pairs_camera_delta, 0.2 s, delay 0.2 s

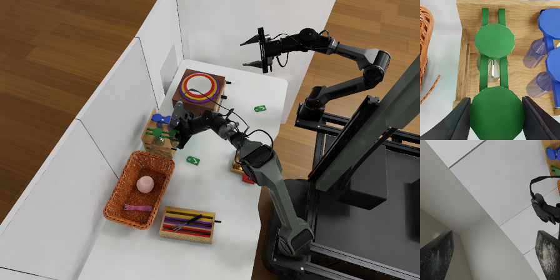R 128 -320 1045, -98 17 9, 20 89 41, 67. L -146 -25 1146, -67 22 71, 23 -85 48, 43. Camera 1107, 0 -52 -85

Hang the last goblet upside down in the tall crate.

R: position x=+0 y=+0 z=+0 grip=+1 | L: position x=-17 y=-2 z=+4 rotation rx=-0.5 ry=+0.5 rz=-0.5 grip=-43
